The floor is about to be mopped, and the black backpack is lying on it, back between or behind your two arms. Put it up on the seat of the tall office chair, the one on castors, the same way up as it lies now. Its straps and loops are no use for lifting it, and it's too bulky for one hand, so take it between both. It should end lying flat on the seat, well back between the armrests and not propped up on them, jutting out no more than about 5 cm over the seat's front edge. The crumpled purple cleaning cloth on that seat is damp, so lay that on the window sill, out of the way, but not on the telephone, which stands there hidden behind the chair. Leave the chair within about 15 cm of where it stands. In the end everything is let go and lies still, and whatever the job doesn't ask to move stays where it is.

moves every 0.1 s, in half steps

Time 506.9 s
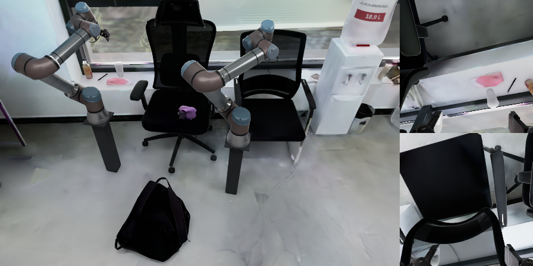C542 R607733687511589544403499526087 L332732749511589544402502522087

L527510491498498501500
L551520480496496499500
L594536463492492500500
L627550450488488501500
L657562438486486502500
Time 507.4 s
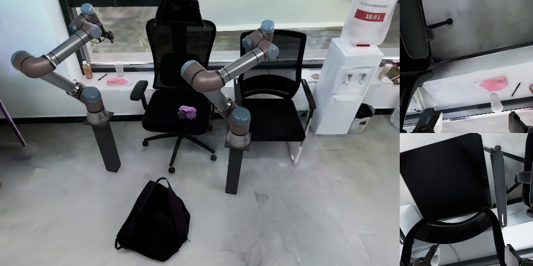C542 R607733687511589544403499526087 L342736745510590542402502519087

L678568430484484500500
L691574425482484501500
L698576421482484501500
L702578420482482503500
L702580418482482503500
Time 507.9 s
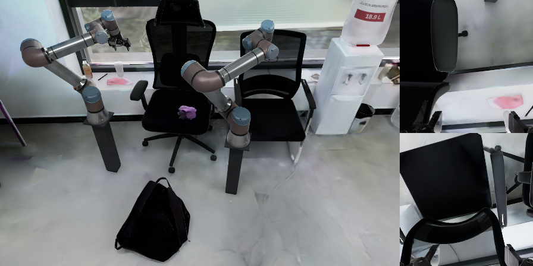C542 R607733687511589544403499526087 L371746734507594534401504511087

L704580417482482503500
L704578417482482501500
L706578419482482501500
L706578419482482501500
L706584419482482501500
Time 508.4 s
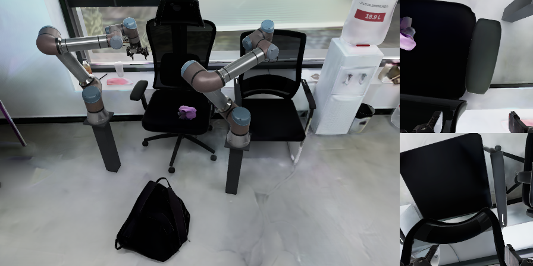C542 R607733687511589544403499526087 L401758723504597525400504501087

L704588419482482501500
L700598420482484501500
L696606421482484501500
L691616425482484501500
L685624426484484500500
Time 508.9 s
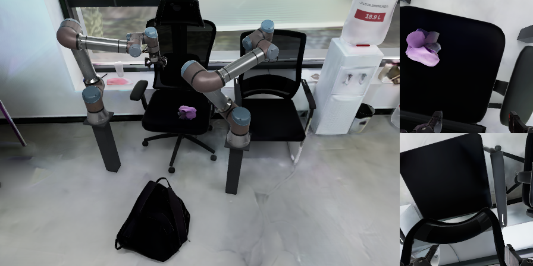C542 R607733687511589544403499526087 L431773711501599516400503492087

L680634430484484500500
L674642431484484500500
L667654435484486500500
L659662437485486500500
L648666442485488500500
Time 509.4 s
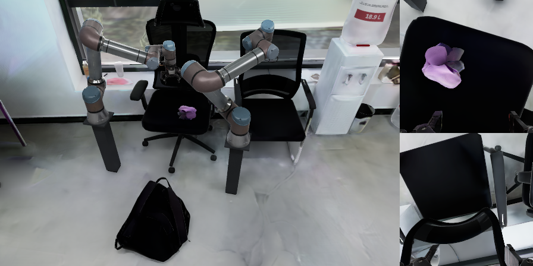C542 R607733687511589544403499526087 L457795701500600507401502484087

L639670445487488499500
L622660451490490501500
L607650457490490501500
L586630465492492500500
L571610471494494500500
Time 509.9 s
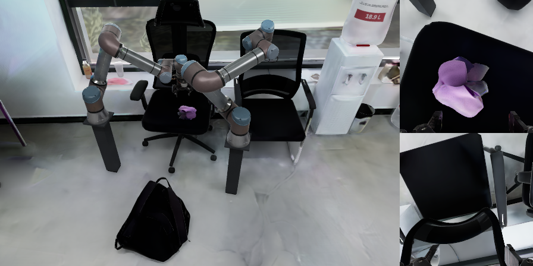C542 R607733687511589544403499526087 L475818694500600502402501478087

L549578481496496499500
L530550488
L517528493
L509514496
L505506497
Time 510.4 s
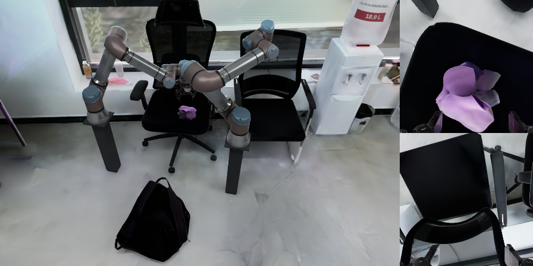C542 R607733687511589544403499526087 L479825693500600500403501477087

L503502497
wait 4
L499528502
L497556503
L495598505
L491630506
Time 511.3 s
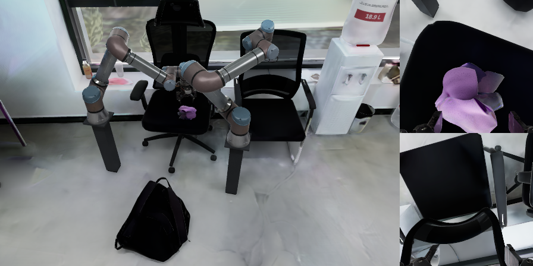C542 R607734687511589544403499526087 L480831692501600500403501477087

L493638506
L493638504
L495616503
L495596503
L495564503501500502460
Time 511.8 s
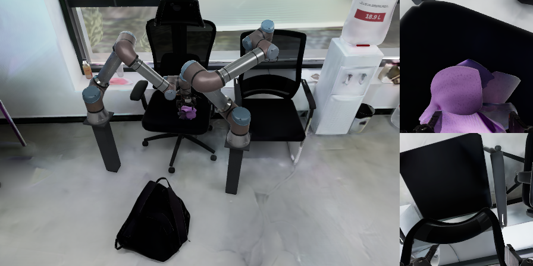C542 R607734687511589544403499526087 L480849693501600500403501477087

L494540502501500502460
L494520502501500502460
L494512502
L494506502501500502460
L496502501500500500460
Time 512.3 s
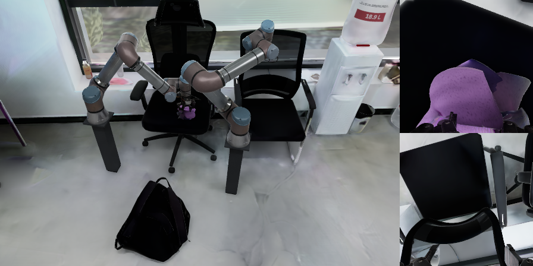C542 R607734687511589544403499526087 L480853693500600500403500477048

L497500503500500500460
L497498503500500500460
L495498503501500502460
L495498503501500502460
L495498503501500502460
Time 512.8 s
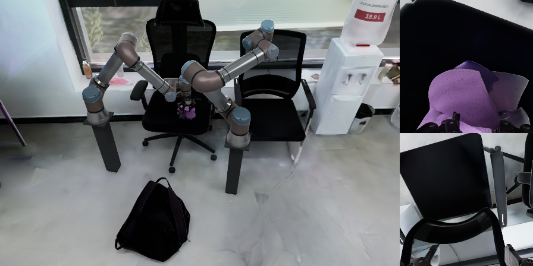C542 R607734687511589544403499526087 L480853693501600500403501477040

L495498503501500502460
L495480503
L495460503
L495430503
L495404503500500500463
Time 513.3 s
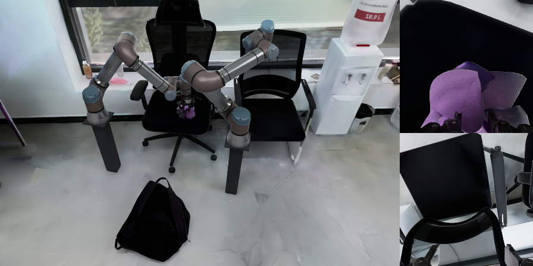C542 R607734687511589544403499526087 L479849693500600500403500477036

L499382502500500500463
L501374502499500498463
L501378502
L501386502
L499416502
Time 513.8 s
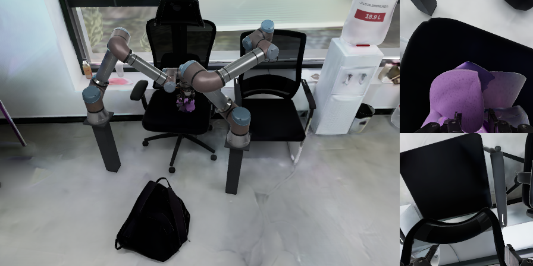C542 R607734687511589544403499526087 L479832693500600500403500477036

L499442502
L499466502
L499482502
L501490502
L501492502
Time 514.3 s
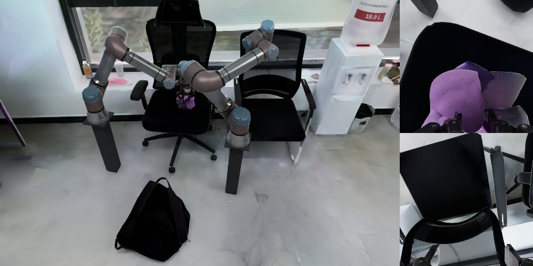C542 R607734687511589544403499526087 L479827693500600500403500477036

L501494502
hold
hold
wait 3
R528506488499506498500 L480484503502506499490
R555512475498514499500 L459464509502512499490
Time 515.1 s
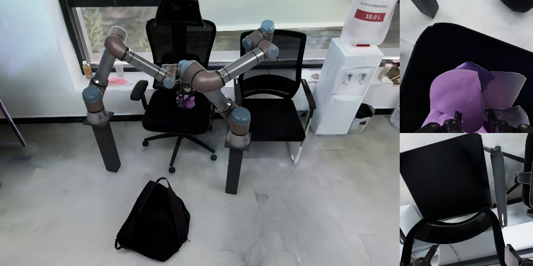C542 R608734687512589544404499526087 L479825693501600500403501478036

R600522449495524495500 L424432516503522497490
R634530427493534496500 L396404521505530495490
R662536399490542494500 L369380528506538492490
R676542377490546494500 L351366533506542492490
R679544356488550495500 L336364543508542490490
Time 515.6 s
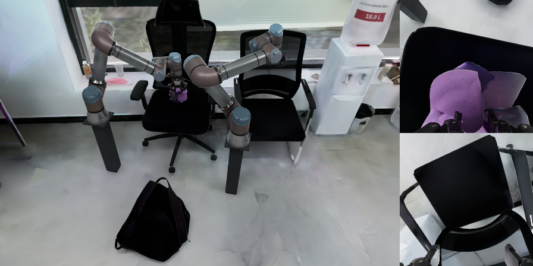C542 R628738675521590538410503543087 L464810696504600502400504493036

R676546338488552495500 L326366554508542490490
R666548320486554495500 L318380569508538490490
R654548308486554495500 L313392582508534490490
R638548294485554498500 L311414599507526488490
R623548285485554498500 L310430612507522488490
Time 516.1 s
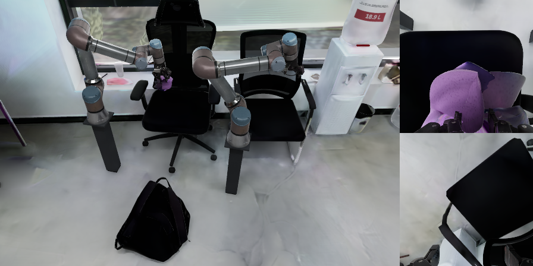C542 R653745649532591524425509566087 L437792708511599504401510513036

R604548276485554500500 L313450624507514488490
R590548269486554502500 L316466633507510488490
R570548262486552502500 L318480641507504488490
R556548258486552504500 L321488646507502486490
R537546255486552504500 L322492648507500486490
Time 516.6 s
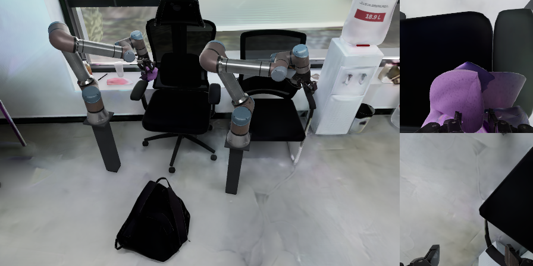C542 R665751618536593509444514581087 L412786726517598507403516518036

R524546252487552506500 L322496650505500486490
R505546253487552507500 L326502656505498486490
R492544252489550507500 L331506660505498488490
R474544252490550509500 L345520671505498488490
R462544254490550509500 L357530678506498490490
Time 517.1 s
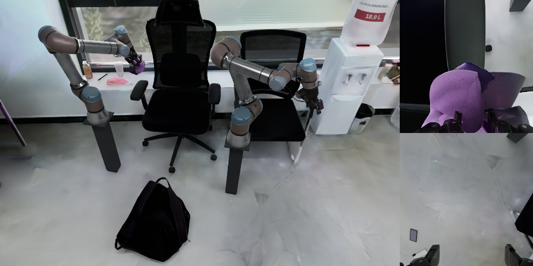C542 R667758577533594492469519593087 L384786752525596510404523518036

R445544258490548511500 L381546691504500491490
R433544261493548512500 L397560697504500493490
R417544265493546512500 L421576703502500493490
R406546270495546512500 L441588706
R393546276495544514500 L459600707
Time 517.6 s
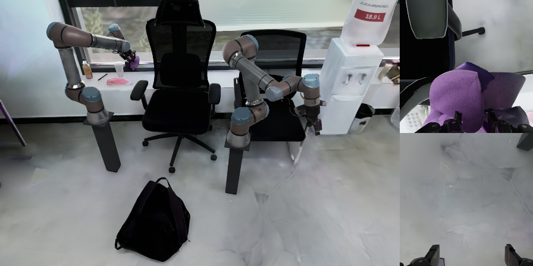C542 R658765541525595481492521597087 L370795782528595512405526518036

R384546280497544513500 L474608707
R372548288497542513500 L484616707
R364548292499542513500 L490620705
R352550301499540513500 L496630697
R346552307501540512500 L499640691
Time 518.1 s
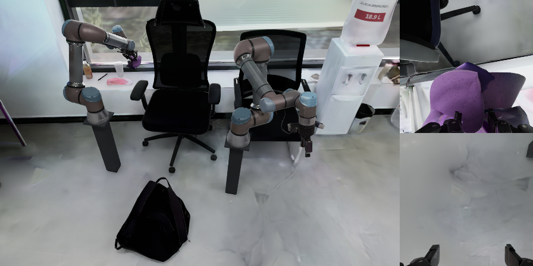C542 R639772509513596476512522597087 L368811813529595512405527518036

R338554315504538514500 L505656675
R331558321504538514500 L511672660
R323562331506536513500 L519690636
R318566337506534513500 L526702613
R313572347505532511500 L529704585
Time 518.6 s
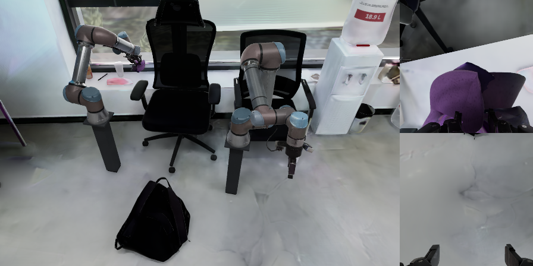C542 R616780485503597476528522594087 L369834835529595512405527518036

R308576354507532511500 L531700562
R305584363507530511500 L531682539
R302590370509530510500 L529662523
R302598378509528510500 L526632512
R300604385511526510500 L520606507
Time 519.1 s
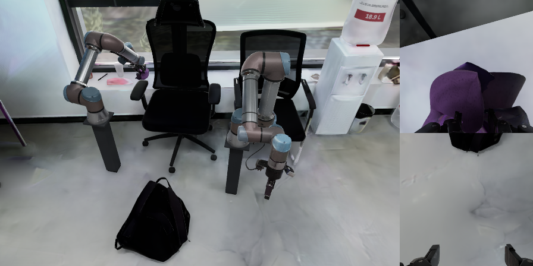C542 R585794462493598481542520588087 L374862843529595512405527518036

R301612395510526508500 L513574503498500501540
R299618404510524508500 L509550502498500501540
R298624417512524507500 L504530499500500500540
R297628427512524505500 L504518499500500500540
R296634440512524505500 L501512498500500500540
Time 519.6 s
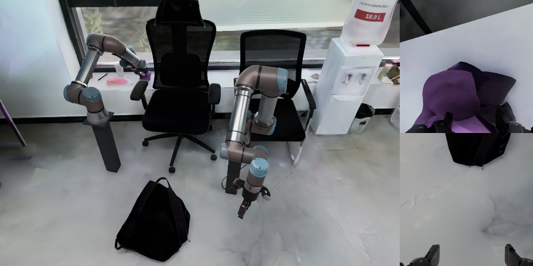C542 R555812448487598488553517583087 L375869844529595512405527518065

R295638453512522505500 L501508498500500500529
R296642465512522505500 L501508498498500501515
R297646477512522505500 L501506498498500501511
R299652489511522503500 L495478495
R301656499511522503500 L490448492
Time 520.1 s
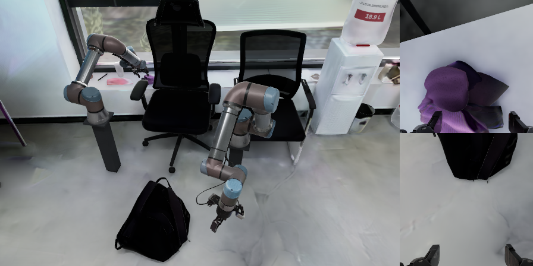C542 R525833442484599496562513577087 L375870843529595511405527518087

R308662507511520503500 L480402487
R313668514511520503500 L473360482
R323678520511518501500 L465328476
R332686523511518501500 L460304473
R346696526510516499500 L460294457500498500500
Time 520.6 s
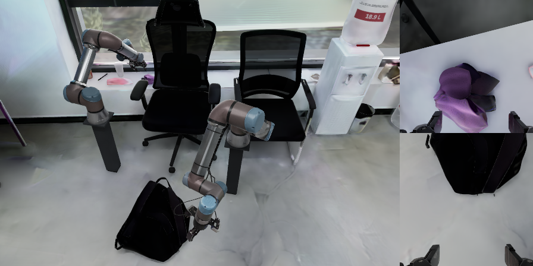C542 R500855443483599502569510572087 L372853841529595511405527518087

R358704527508514500500 L461290440
R377716526508512500500 L470300409499494502500
R393724524506510500500 L476312384499490502500
R417732522504508501500 L487336355497488503500
R435740519502506501500 L497356331497484503500
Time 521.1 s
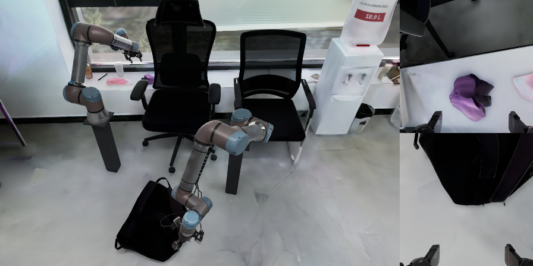C542 R479891447483598508574507567087 L368821826528596511404526514087

R457744518 L503376315495484503500
R472748520 L509388305495482503500
R488744524 L509396299493482504500
R499738529 L511402297493482506500
R507718535 L512406300493482506500
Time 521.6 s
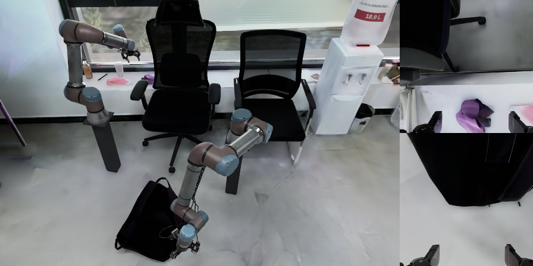C542 R475927450483598508574507566087 L370804798525596510403524504087

R512698538 L511410305493482506500
R514664536 L509418322495484503500
R515638533 L509426336495484503500
R510596524 L506438364497486503500
R508560516 L505448385497488503500
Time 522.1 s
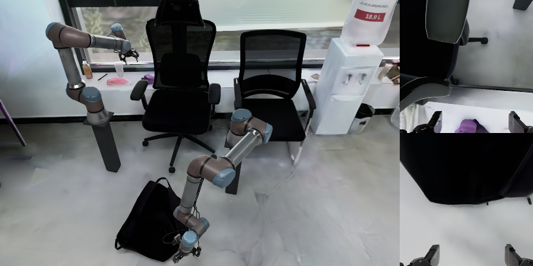C542 R477951455483598508574507566087 L372792772522597509403522495087

R505534511 L502464421498492501500
R502518506 L501476448
R501508504 L499486471
R501504502 L498492484
L498494492
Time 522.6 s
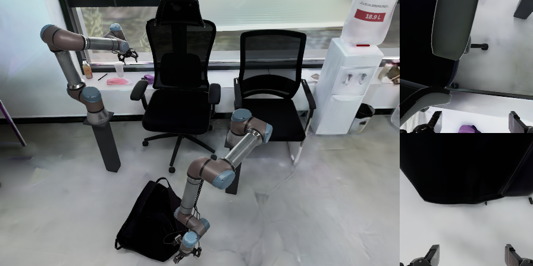C542 R477954456483598508574507566087 L372789764521597509403522493087

L499496496
hold
hold
hold
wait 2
R492520508 L510500475499494502500
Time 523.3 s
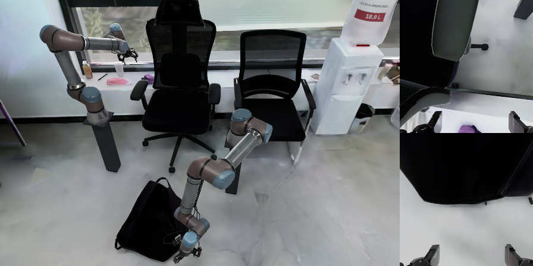C542 R477954456483598508574507566087 L372788763521597509403522492087

R485538514 L522498449497486503500
R474566527 L540496402493474504500
R465588538 L556494367491464504500
R456592547 L570494333489456505500
R452590554 L579496312489450505500
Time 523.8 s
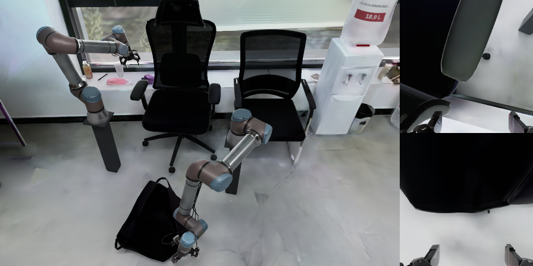C542 R473963460483598508574507566087 L379788748518598508404519478087

R452570554 L585500298487446507500
R454554552 L587502289487444507500
R455534543 L590506286489444507460
R458520536499502498500 L590510284489444507460
R460510529 L592514283491446506460
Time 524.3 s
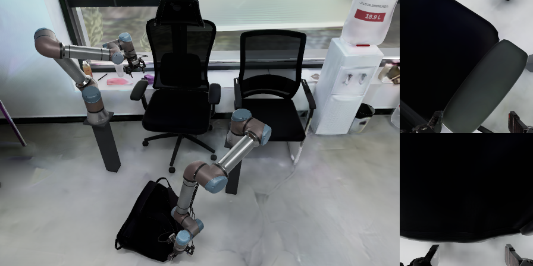C542 R467970467483598508574507566087 L391788720513599506413514453087

R461506525500504500500 L592518283491446506490
R449504520500510500500 L592522283491446506460
R437504519502516499500 L592526283492446508460
R417504522502522499500 L592528283494446508460
R403504524502528499500 L589532282494448508460
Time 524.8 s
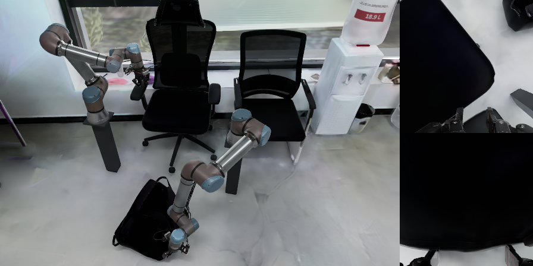C542 R459971469483598509577507563087 L405791688508600504429509430033

R390502529502530499500 L583540280493448506466
R381502534500534500500 L576546277495448503480
R376502539500534500500 L561558277494448502492
R375502543500536500500 L546566275494448502493
R378502547500534500500 L528578276496448499500
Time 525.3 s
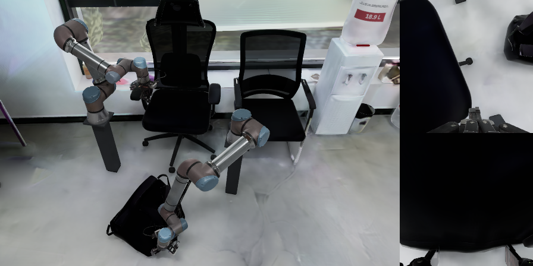C542 R440971474485598512588507548087 L418799651505600503453505412000

R385504549500534500500 L510588278495450497500
R397504550501530498500 L492600283497450497500
R409504549501528498500 L479606288497452495500
R426504542501524498500 L464614294498454492500
R439504537500520500500 L451620300500456492500
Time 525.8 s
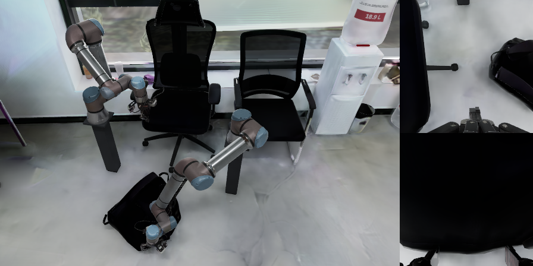C542 R425971480487598514593507535087 L418812622506600502475504403000

R467488507500514500500 L441624307499458490500
R490472476500508500500 L432628311499458490500
R525440446502498499500 L421632318501460487500
R549408421502490501500 L414634322501462487500
R580392444503474505500 L409636327503462487500
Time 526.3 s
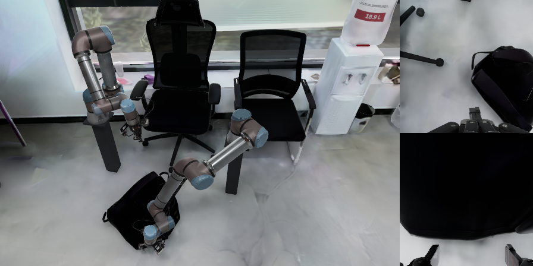C542 R424965477488598515595507531087 L407833590511599504499504400000

R604392477504460509500 L404638331503464487500
R624400531505444511500 L402640333503464487500
R638410575508434514500 L402638331503464487500
R647416610508424514500 L400640332503464487500
R654420631510420516500 L400640332502464485500
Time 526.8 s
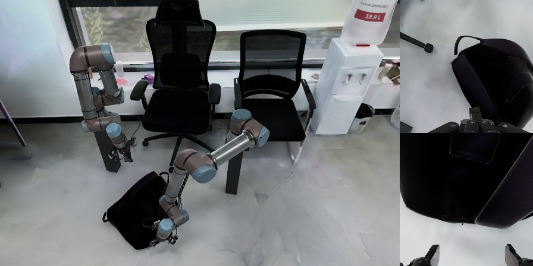C542 R442952482478597513581510557087 L393853565516598509518506402000

R658420643510416516500 L400640332502464485500
R659420648511416518500 L400642334502466485500
R657422647510416516500 L400642334502466485500
R652424644508418516500 L400642334503466487500
R640430631508426516500 L398642334503464487500
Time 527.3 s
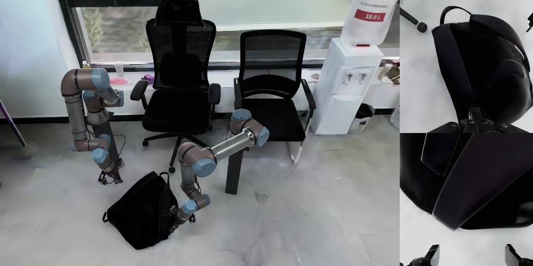C542 R466941504466594506548512587087 L378874539522597514536505407000

R629436619508432514500 L398642334503464487500
R607446600507442513500 L398642334503464487500
R593456585506452509500 L401642336503464487500
R565470559504466507500 L402640340503466487500
R541480537503478503500 L405636343503466487500
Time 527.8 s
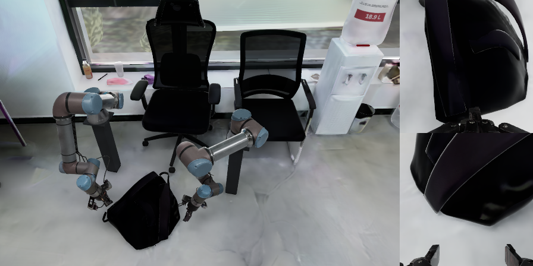C542 R481933518460592498521511597087 L363895514525595519553503415000

R524490521501488502500 L412626356503470487500
R513494509 L420616368503472487500
R505498505 L431598388501476489500
R502500501 L442584406502480491500
L460558434500486494500
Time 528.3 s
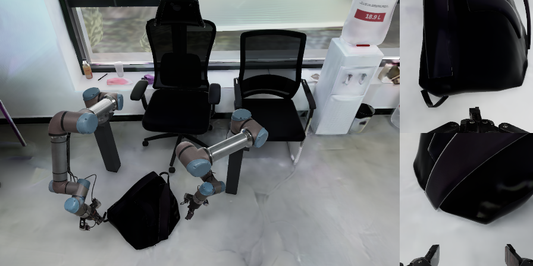C542 R483932520459591497517511598087 L352911495528593524564501424000

L475538459501490496500
L486522479
L493512489
L497508495
L498506499
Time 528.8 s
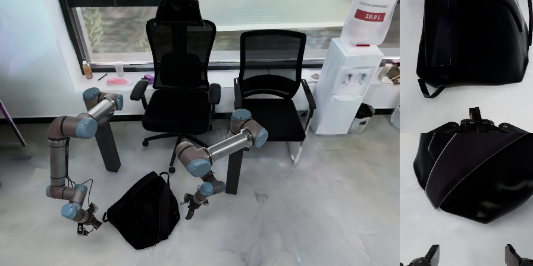C542 R483932520459591497517511598087 L349914491528593525567500426000

L498504501
hold
hold
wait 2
R502506524503488503500 L502514499
R502514547503478505500 L503530497
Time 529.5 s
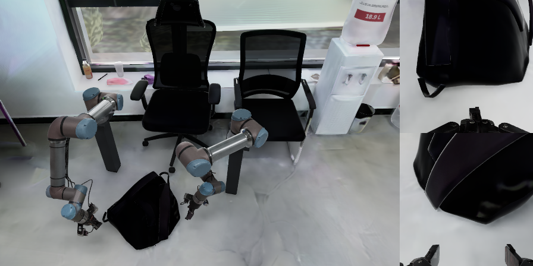C542 R483933521459591496516511598087 L349915491528593525567500426000

R503524584504462507500 L505554497
R507534612507450511500 L506574492
R505538629507442511500 L509594494
R503540638507436513500 L511608493
R493540638507438513500 L514616496
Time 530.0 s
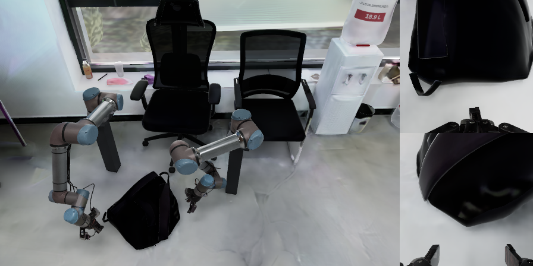C542 R483938537457590488490508599087 L350927491528593525567500426000

R483540639507438513500 L516620498
R459540641507442513500 L519622501
R439542644507446513500 L522624505
R409542642505452511500 L522620507
R388542639505458511500 L523614510
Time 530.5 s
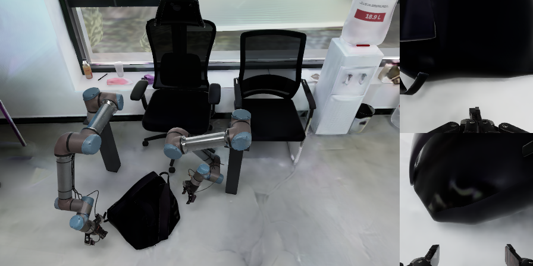C542 R476944558457588479461503592087 L352945491528593525567500426000

R377540613502466508500 L521602511
R372536587502472508500 L520590511
R383526550502482506500 L517574510
R397520517501488504500 L517562510
R420512496501492502500 L512542507
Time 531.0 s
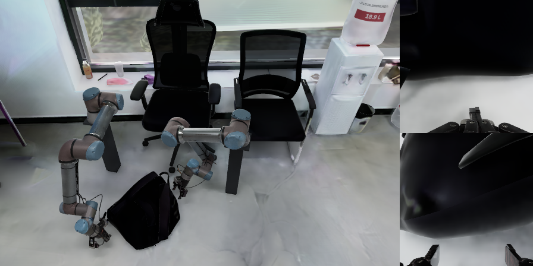C542 R459950569457587474449501586087 L355958493528593525567500426000

R438506483 L509526504
R451502480 L504514501
R461500477 L504506499
R465498478
R468498480
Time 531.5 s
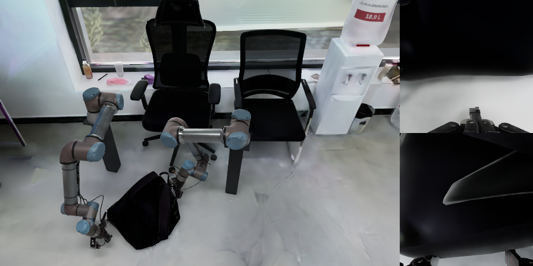C542 R452950566458587473447501585087 L356961493528593525567500426000

R472498480
R473498482
R479498485
R485498491
R490498494
